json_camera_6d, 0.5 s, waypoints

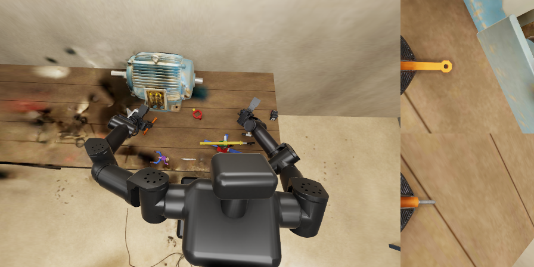R 352 -150 1256, 35 -21 91, 81 56 -18, 13. L -352 -68 1229, 19 -5 98, 84 53 -13, 10. Camera 1179, 0 -29 -96
{"right": {"position": [0.352, -0.150, 1.256], "rotation": [0.478, -0.797, -0.369, 0.806, 0.565, -0.178], "gripper": 0.013}, "left": {"position": [-0.352, -0.068, 1.229], "rotation": [0.510, -0.848, -0.144, 0.839, 0.527, -0.131], "gripper": 0.010}}

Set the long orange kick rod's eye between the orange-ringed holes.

{"right": {"position": [0.344, -0.122, 1.206], "rotation": [0.512, -0.778, -0.363, 0.845, 0.532, 0.053], "gripper": 0.000}, "left": {"position": [-0.308, -0.068, 1.192], "rotation": [0.660, -0.719, -0.219, 0.739, 0.674, 0.016], "gripper": 0.000}}
